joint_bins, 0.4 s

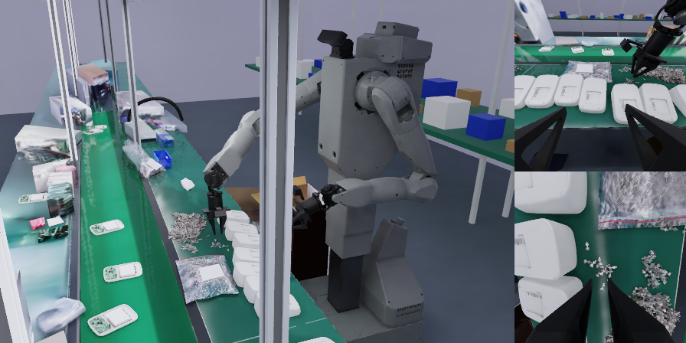R joints -63 -12 86 58 -13 -43 54, 657 100 56, 0 24 -97, 100 -8 -2, 24. L joints -30 3 4 -125 4 26 1, 451 256 139, 93 1 -36, 1 -100 -1, 89. Camera 1057 1634 883, -32 -88 -34, -94 34 0

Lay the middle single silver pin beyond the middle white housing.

133 118 123 138 127 118 118 70 128 128 128 128 128 128 128 253
